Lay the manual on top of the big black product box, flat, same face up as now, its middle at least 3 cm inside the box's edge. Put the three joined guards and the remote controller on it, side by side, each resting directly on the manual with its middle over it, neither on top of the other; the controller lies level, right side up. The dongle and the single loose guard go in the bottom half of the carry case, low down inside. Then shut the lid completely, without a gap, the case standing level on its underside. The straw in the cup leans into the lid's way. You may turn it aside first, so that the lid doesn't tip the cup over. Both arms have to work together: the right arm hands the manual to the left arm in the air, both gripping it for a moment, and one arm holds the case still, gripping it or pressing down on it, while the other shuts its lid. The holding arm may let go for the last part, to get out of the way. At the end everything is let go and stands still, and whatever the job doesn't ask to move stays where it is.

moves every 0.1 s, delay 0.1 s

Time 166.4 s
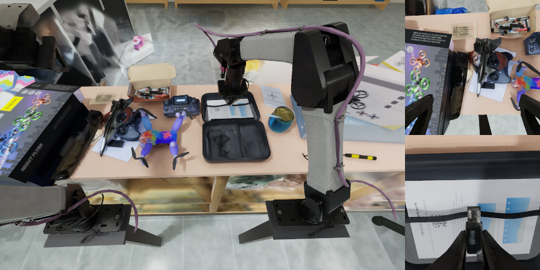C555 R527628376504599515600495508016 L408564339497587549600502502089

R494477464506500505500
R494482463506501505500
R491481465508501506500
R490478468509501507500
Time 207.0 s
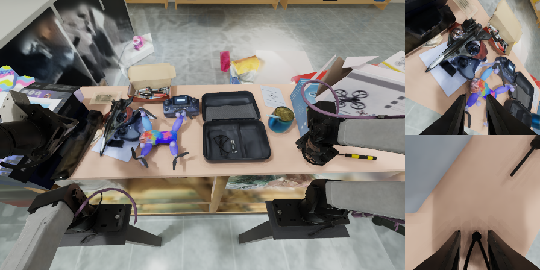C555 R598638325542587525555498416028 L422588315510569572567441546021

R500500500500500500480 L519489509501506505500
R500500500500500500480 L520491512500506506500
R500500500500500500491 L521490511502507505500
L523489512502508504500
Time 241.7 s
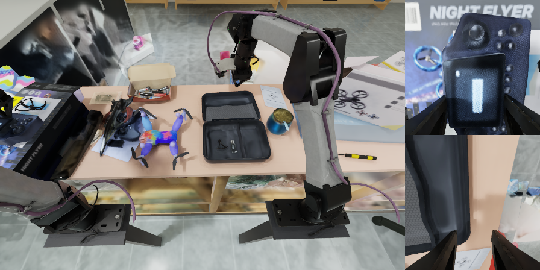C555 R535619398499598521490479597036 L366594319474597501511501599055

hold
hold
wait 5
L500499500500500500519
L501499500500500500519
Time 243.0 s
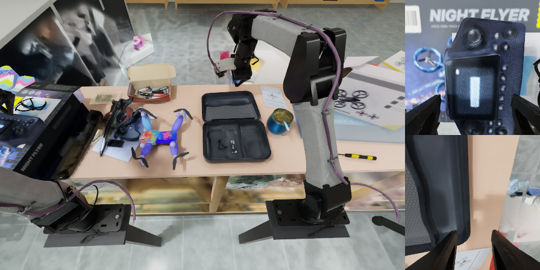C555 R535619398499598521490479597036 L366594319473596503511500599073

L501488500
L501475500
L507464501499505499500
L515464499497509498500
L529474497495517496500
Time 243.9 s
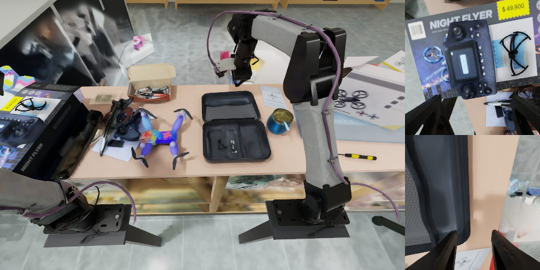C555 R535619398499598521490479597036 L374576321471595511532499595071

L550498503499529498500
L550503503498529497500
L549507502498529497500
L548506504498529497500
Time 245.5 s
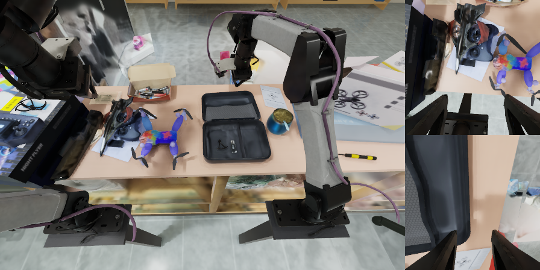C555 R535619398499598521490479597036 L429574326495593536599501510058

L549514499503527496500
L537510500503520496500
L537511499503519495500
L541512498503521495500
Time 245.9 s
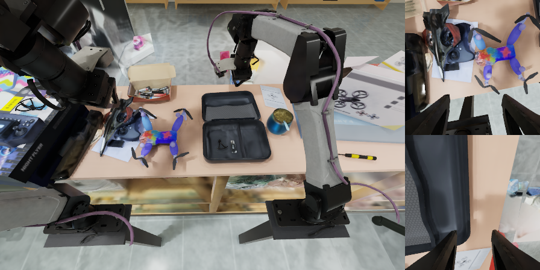C555 R535619398499598521490479597036 L443578325506593537598501482054

L535512498502518496500
L538513497502520496495
L541515496503521495495
L535514496502518496500
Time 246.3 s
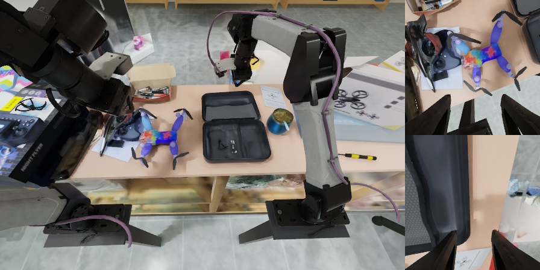C555 R535619398499598521490479597036 L452581324514591538593500465050

L538515494502520495500
L541514494503521495500
L536514494502519496500
L539516493503521495500
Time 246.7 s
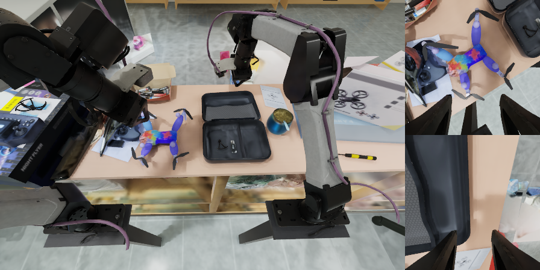C555 R535619398499598521490479597036 L462585321523590537585500447049

L542518494503522495500
L536517494502519496500
L541517493502521496494
L544517493502522495494
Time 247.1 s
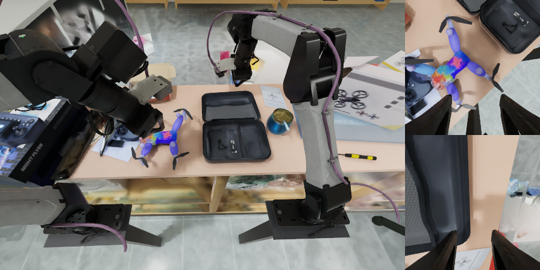C555 R535619398499598521490479597036 L470590319530589534575500434049

L537517493502519496500
L540518491501521496500
L543518490502523495500
L538515491502520495500
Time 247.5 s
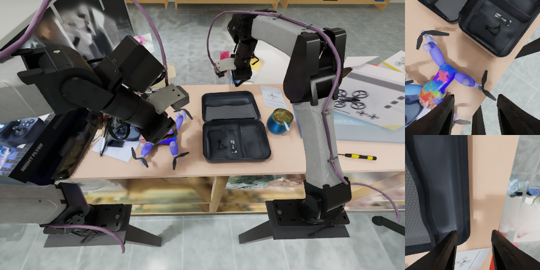C555 R535619398499598521490479597036 L481594318538587530561502420044

L540519489501522495495
L542519489502524495495
L537517490501521495500
L536521490501522495500
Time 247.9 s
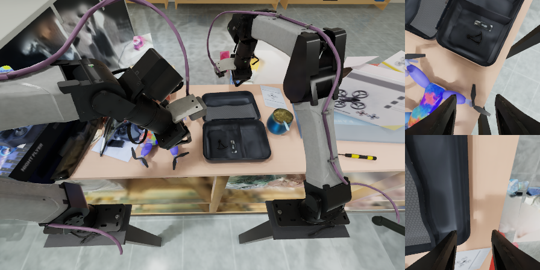C555 R535619398499598521490479597036 L490598316544586526547503412039

L533521492502521495500
L533522493502521495500
L525517492500517496500
L521514493500515496495
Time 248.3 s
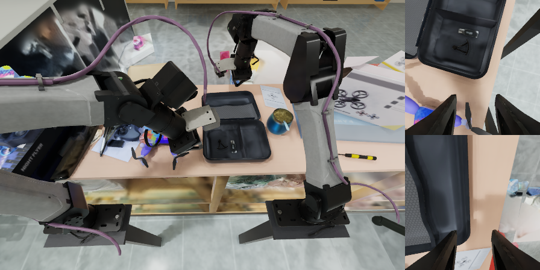C555 R535619398499598521490479597036 L499605315549585519529504404039

L519513494500514495495
L518515494500513496500
L515516493499512497500
L514515493499511497500
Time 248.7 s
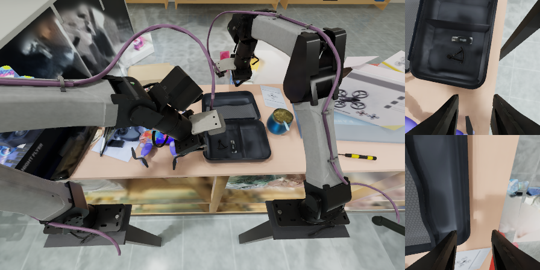C555 R535619398499598521490479597036 L502608315552584516520506402035

L513513493498510497500
L512514493498510497500
L512514493498510498500
L510513492498509498500
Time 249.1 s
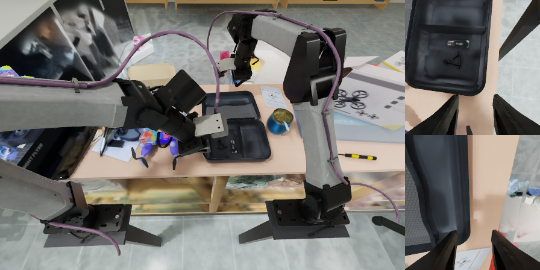C555 R535619398499598521490479597036 L505610315553584513514507401035

L509510492498507498500
L507507492497506497500
L506506493497505497500
L505507492497504498500
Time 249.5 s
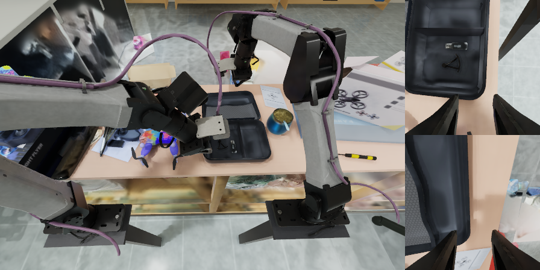C555 R535619398499598521490479597036 L506611315554583512510508401035

L505508492497504498500
L503507493497503499500
L502504495498503499500
L502501497
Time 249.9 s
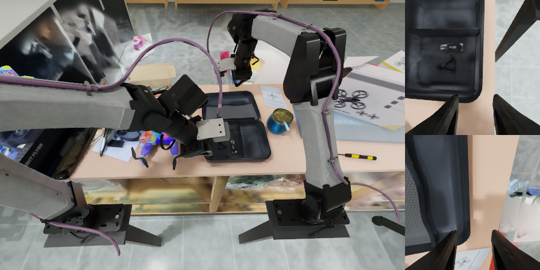C555 R535619398499598521490479597036 L507613314555583509508505400035

hold
hold
hold
hold
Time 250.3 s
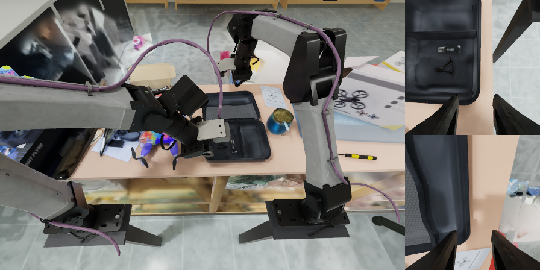C555 R535619398499598521490479597036 L507613314557582508506505400035

R501508501 L503508500
R502516502499501500500 L507515500
R503526502497501500500 L512525500500501501500
R503531504497502500500 L516529501
R503535504497502500500 L517527503501501499500
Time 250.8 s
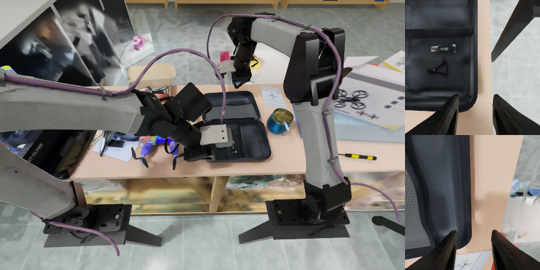C555 R535621398499598521490479597036 L509619312555583505504504400035

R503538501496502499500 L517522504
R502537500496501499500 L514514505502500498500
R501537500496501499500 L513510505502499497500
R501536500496501499500 L511509505502499498500
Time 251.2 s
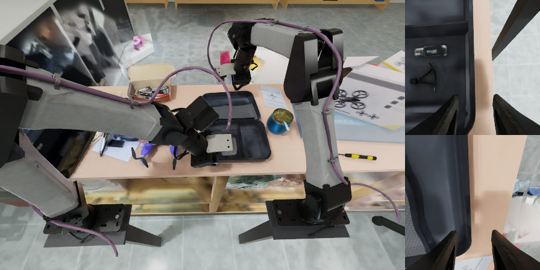C555 R535625398499598522491478597036 L513628312555584504502503400035

R501535500496501499500 L510508505
R502532499496501499500 L506506504
R502528498496501499500 L505505505
R502525498496501499500 L505504505501497499500
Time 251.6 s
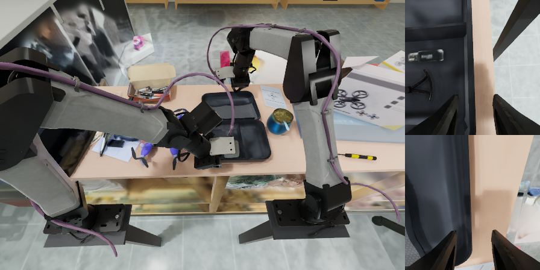C555 R535629399499598522491478597036 L516631312556583504501504400035

R502523498496501499500 L506506505
R502523497495501499500 L505508504
R502523497495501499500 L505507504
R502521497495501499500 L503503505
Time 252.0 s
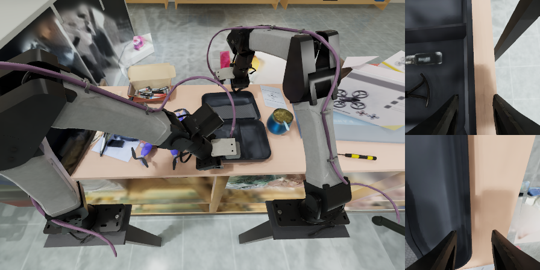C555 R535630399499598522491478597036 L517633312556583504500504400035

R502512498 L502501505501497500500
R501502500499501500470 L501499505501497500500
R499495501501500501470 L501499505501497500500
R499495501501500501486 L500500505501497500500
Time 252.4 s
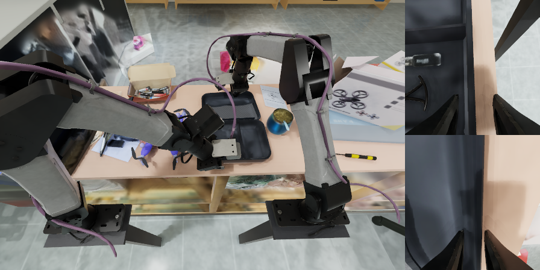C555 R536636398501598517491483598016 L518633312557582504500504400035

R498495501 L500500505501497501500
R497495501 L500500504
R497495501 L500500503
R498495501 L500500502500499500471
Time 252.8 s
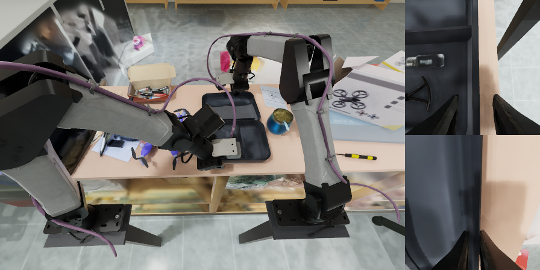C555 R537636398501599517492483598010 L518633313556582505502505400035

R498495502 L501499501500500500471
R498495502 L501499501500500500486
R498496502
R499496502
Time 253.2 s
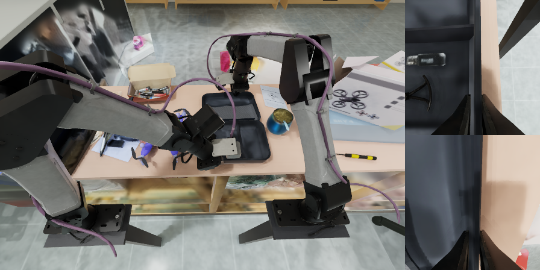C555 R537636398501599517492483598010 L517634313556583506503505400010

R499496502
R499496502
R498496501
R498496501
R499496502
R499496502
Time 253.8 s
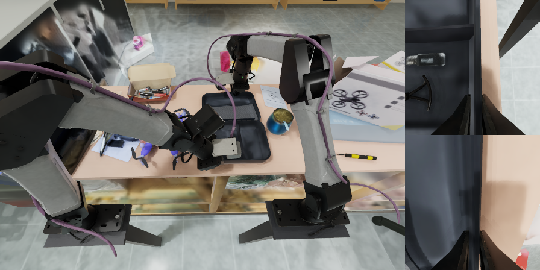C555 R537636398501599517491483598010 L517634313556583506503505400010

R499496501
R498496501
R499497501
R499498501
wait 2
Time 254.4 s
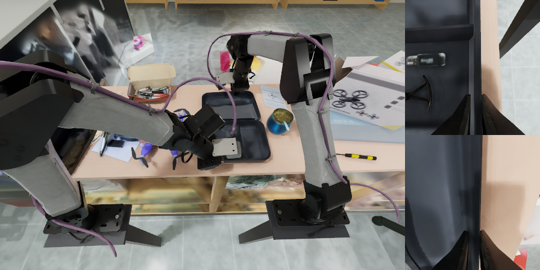C555 R537635398500598518491482598010 L517634314556583506503505400010

hold
R499493501501500500500
R500485501502500500500
R500467499507500501500
R501451497512501501500
R501440489515501500500
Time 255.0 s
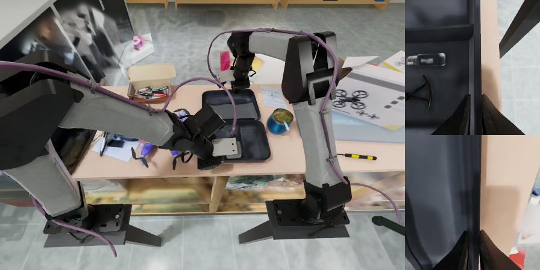C555 R537630398499598521492479597009 L517634314556583506503505400010

R502438483516501499500
R501446476515501498500
R500452470513501498500
R499460466510501499500 L498501498
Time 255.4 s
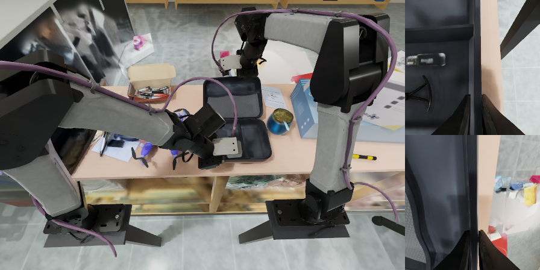C555 R538609393498592539492461592008 L518633314557582506502506400010

R498466464507501499500 L498501498
R497480473504501500500 L498501497
R497491481 L497502497
R495500488 L496503498
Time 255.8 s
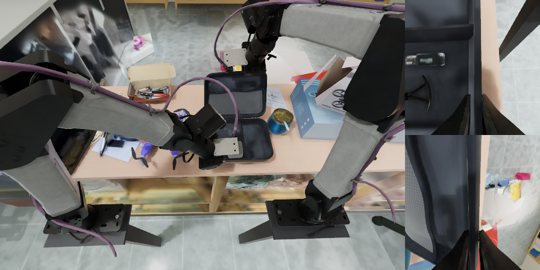C555 R539598385499588548491452587010 L519633314557582507502507400010

R495503490497501500500 L495503498498499502490
R495503491495501500540 L495503498498499502490
R495503492493501500540 L495503498498499502491
R497503496488500498540 L498501501
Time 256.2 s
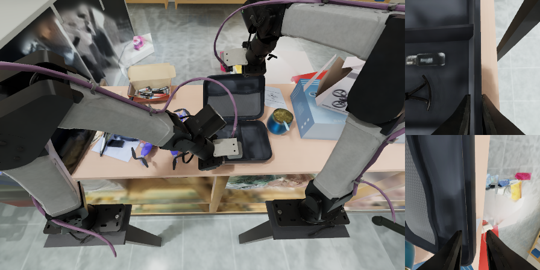C555 R538597384497588548494452588037 L518633313556583505503504400010

R500506499483499496537
R502520500477499494529
R506536495471499492511
R510553489469499491500
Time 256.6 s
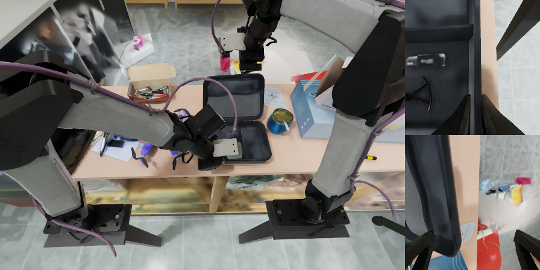C555 R534589387493590543495456590084 L518633313556583505503504400010

R512559486471499492500
R511564481475498492500
R509565481479498493500
R508556475484497494500
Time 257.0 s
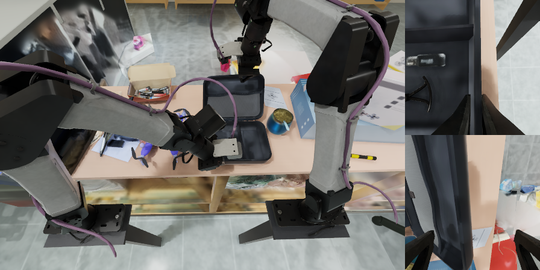C555 R535599386495597525495475597085 L518633313556583505503504400010

R509550469486497494500
R509527463490498494500
R507496462496498496500
R505475459500498497500
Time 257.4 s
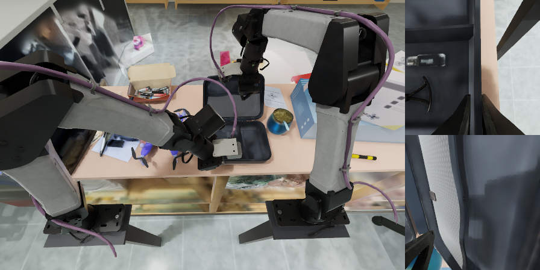C555 R537612378498599513495487599085 L518633313556583505502504400010

R504470450498498497500
R505480445495497495500
R507491443492498493500
R508501446490498492500
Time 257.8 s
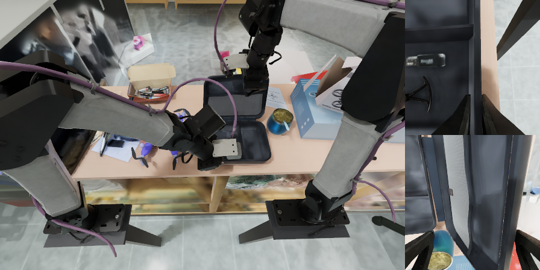C555 R536597367493597522495478597085 L518634313556583505502505400010

R509506444489498492500
R510509441488498491500
R510511444488497491500
R510517443487497491500
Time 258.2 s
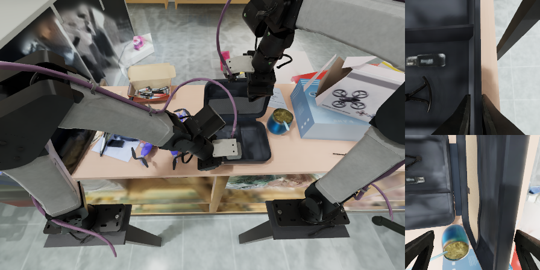C555 R537592355493597524496476597085 L518634313556583505502505400010

R510522447488498491500
R511526449488498491500
R511527458487498490500
R511529464487498490500
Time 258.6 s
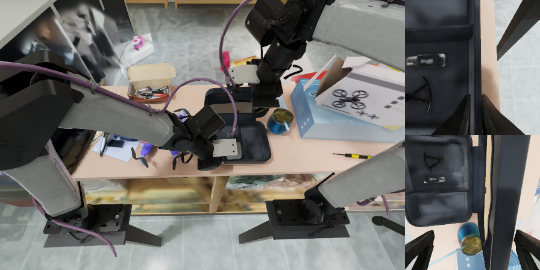C555 R537591343491597524496475597085 L518634313556583505502505400010

R510531468487498489500
R511532468487498489500
R511532470486498489500
R512532473486498489500
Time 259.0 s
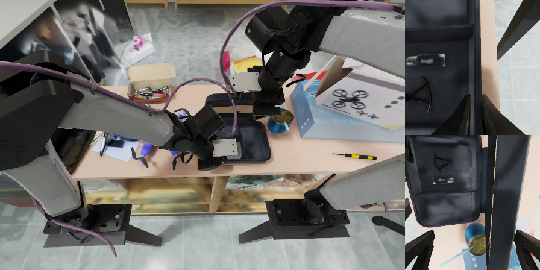C555 R537592338491596525496475597085 L518634313556583505502505400010

R512532474487498489500
R512533473486497488500
R512533473486497488500
R513532475486497488500
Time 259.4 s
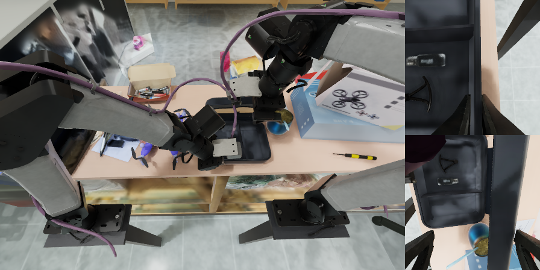C555 R537593335490596525496475597085 L518633313556583505503505400010

R513530478487498488500
R513528481487498488500
R512524484488498489500
R511521486490498489500
